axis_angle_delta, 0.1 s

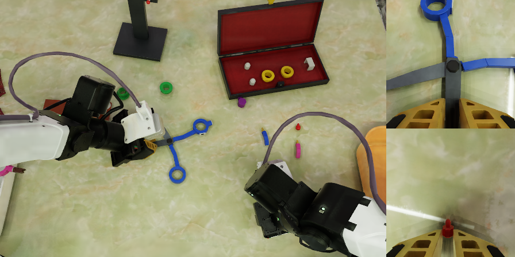R 138 -181 16, 26 5 -96, 24 -97 1, 8. L 287 66 15, 15 -69 -71, -98 -22 1, 12. Camera 2 3 707, 42 -4 -91, -2 -100 4

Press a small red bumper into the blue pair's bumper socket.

right position: -0.6 0.0 3.5; rotation: -0.37 0.29 -0.88 0.6; gripper: 0.0
left position: 0.0 0.0 0.0; gripper: 0.0
